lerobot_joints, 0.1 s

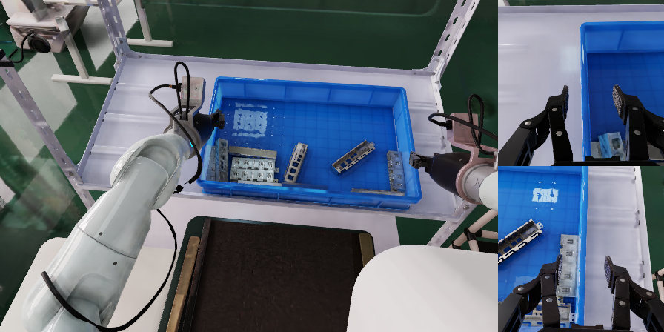R joints 105 -55 -67 80 -134 -65 134, 714 -233 426, 77 4 -63, 5 -100 0, 47. L joints -93 61 45 -70 153 57 -123, 780 286 436, 88 4 -47, 4 -100 0, 48. Camera 125 86 1062, 62 9 -78, 14 -99 0
{"right_j1.pos": 105.3, "right_j2.pos": -54.6, "right_j3.pos": -67.4, "right_j4.pos": 80.3, "right_j5.pos": -133.6, "right_j6.pos": -64.8, "right_j7.pos": 134.2, "right_grip.pos": 48, "left_j1.pos": -92.6, "left_j2.pos": 60.6, "left_j3.pos": 45.0, "left_j4.pos": -69.8, "left_j5.pos": 152.6, "left_j6.pos": 56.8, "left_j7.pos": -123.1, "left_grip.pos": 49}

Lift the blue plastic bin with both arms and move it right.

{"right_j1.pos": 105.8, "right_j2.pos": -54.2, "right_j3.pos": -67.2, "right_j4.pos": 80.9, "right_j5.pos": -133.2, "right_j6.pos": -65.3, "right_j7.pos": 134.2, "right_grip.pos": 50, "left_j1.pos": -92.7, "left_j2.pos": 60.0, "left_j3.pos": 44.8, "left_j4.pos": -71.5, "left_j5.pos": 152.5, "left_j6.pos": 58.0, "left_j7.pos": -123.3, "left_grip.pos": 49}
